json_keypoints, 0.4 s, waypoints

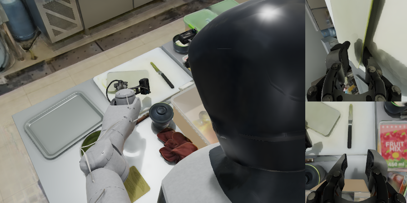R 595 -214 197, 69 15 -71, 21 -98 0, 35. L 697 62 34, 81 -11 -58, -57 8 -81, 22. Camera -78 218 969, 56 -23 -80, -37 -93 0
{"right": {"points": [512.8, -231.1, 282.5, 589.6, -186.5, 197.2, 601.2, -240.6, 197.3]}, "left": {"points": [600.4, 75.8, 103.8, 685.3, 63.8, 17.3, 709.2, 60.5, 51.2]}}

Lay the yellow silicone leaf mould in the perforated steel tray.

{"right": {"points": [512.9, -231.1, 282.4, 589.6, -186.4, 197.0, 601.3, -241.0, 197.2]}, "left": {"points": [601.8, 75.6, 107.0, 687.2, 63.2, 21.0, 711.0, 59.9, 55.2]}}
